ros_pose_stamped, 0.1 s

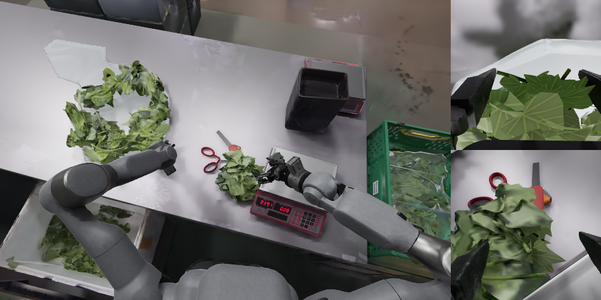R 492 -55 161, 47 56 -68, 75 -66 -2, 88. L 573 434 31, 45 41 -79, -67 74 0, 80. Camera 103 37 1076, 43 5 -90, 12 -99 0
right_pose: {position: {x: 0.4921, y: -0.0549, z: 0.1610}, orientation: {x: -0.837, y: -0.376, z: -0.357, w: 0.175}}
right_gripper: {position: 0.0880}
left_pose: {position: {x: 0.5730, y: 0.4340, z: 0.0311}, orientation: {x: -0.339, y: 0.883, z: 0.118, w: 0.302}}
left_gripper: {position: 0.0800}

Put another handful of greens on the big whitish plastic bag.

right_pose: {position: {x: 0.4911, y: -0.0572, z: 0.1613}, orientation: {x: -0.838, y: -0.374, z: -0.357, w: 0.173}}
right_gripper: {position: 0.0882}
left_pose: {position: {x: 0.5752, y: 0.4336, z: 0.0334}, orientation: {x: -0.341, y: 0.882, z: 0.115, w: 0.304}}
left_gripper: {position: 0.0802}
